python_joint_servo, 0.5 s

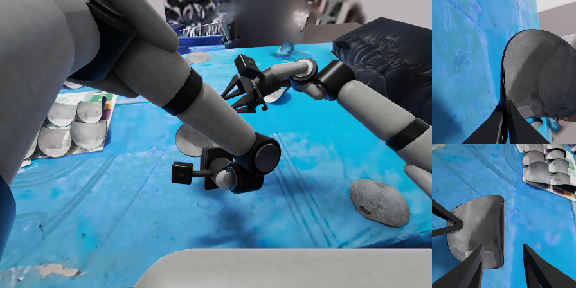R joints -31 38 -29 -111 12 5 -71, 508 31 233, -8 85 -52, 90 29 33, 38. L joints -90 8 -112 -103 -65 -55 -93, 435 83 127, 82 42 -39, 46 -9 88, 5. Torso joints 560. Base. Camera 64 58 549, 70 -1 -72, 0 -100 1
right.servo_j([-0.550, 0.660, -0.502, -1.929, 0.211, 0.084, -1.232])
right.gripper.move(0.038)
left.servo_j([-1.577, 0.138, -1.947, -1.794, -1.128, -0.963, -1.621])
left.gripper.move(0.005)
torso.move(0.560)
base.move(0.000, 0.000, 0.000)

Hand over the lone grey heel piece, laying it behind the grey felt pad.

left.gripper.move(0.001)
base.move(0.023, 0.008, -0.042)
